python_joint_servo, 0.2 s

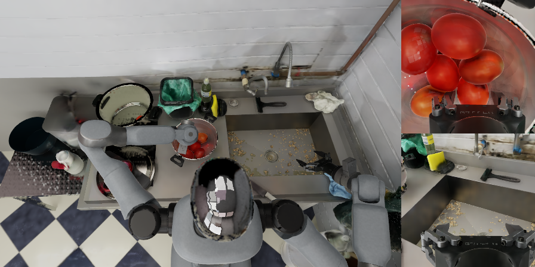R joints -143 47 110 122 55 -32 -49, 299 -450 168, 73 34 -60, 40 -92 -4, 102. L joints 141 51 -90 -117 31 -15 66, 477 110 54, 42 2 -91, 22 97 13, 67. Camera -119 42 1150, 49 0 -87, -3 -100 -1
right.servo_j([-2.496, 0.822, 1.920, 2.123, 0.954, -0.563, -0.860])
right.gripper.move(0.102)
left.servo_j([2.465, 0.896, -1.579, -2.045, 0.546, -0.260, 1.144])
left.gripper.move(0.067)

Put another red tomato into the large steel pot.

left.servo_j([2.465, 0.896, -1.578, -2.044, 0.546, -0.260, 1.143])
left.gripper.move(0.062)
